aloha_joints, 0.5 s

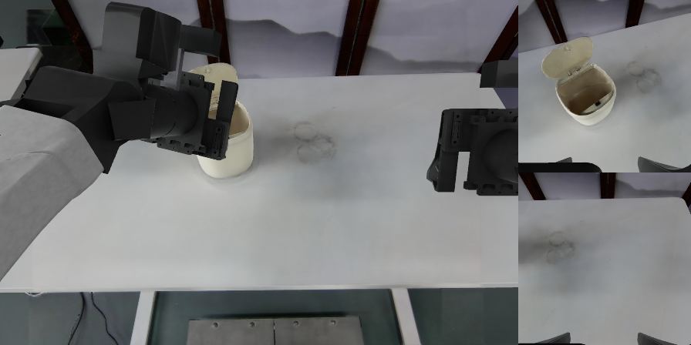R joints -1 72 71 -41 -1 0, 335 -251 227, 73 1 -68, 0 -100 -1, 74. L joints -18 91 89 -42 -1 0, 397 122 239, 69 -21 -69, -30 -95 -1, 74. Camera 59 19 621, 59 3 -81, 1 -100 -3
[-0.313, 1.587, 1.557, -0.732, -0.013, -0.007, 1.00, -0.013, 1.259, 1.235, -0.723, -0.019, 0.003, 1.00]

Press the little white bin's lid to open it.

[-0.315, 1.562, 1.518, -0.760, -0.027, -0.028, 1.00, -0.013, 1.259, 1.235, -0.723, -0.019, 0.003, 1.00]
